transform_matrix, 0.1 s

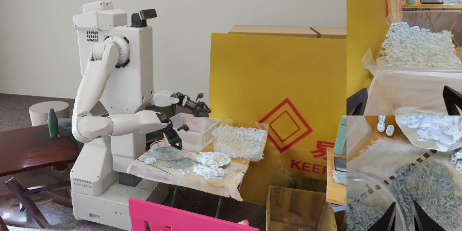R 364 -93 82, 40 33 -86, 55 -83 -6, 20. L 441 247 181, 93 1 -37, 0 -100 -1, 89. Camera 893 -1730 902, -31 89 -34, 94 33 0
right matrix: 0.738 0.547 0.395 0.364 0.445 -0.835 0.325 -0.093 0.508 -0.064 -0.859 0.082; gripper: 0.020
left matrix: 0.368 0.001 0.930 0.441 -0.010 -1.000 0.005 0.247 0.930 -0.011 -0.368 0.181; gripper: 0.089

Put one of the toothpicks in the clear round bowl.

right matrix: 0.677 0.662 0.322 0.355 0.573 -0.748 0.334 -0.118 0.462 -0.042 -0.886 0.083; gripper: 0.019
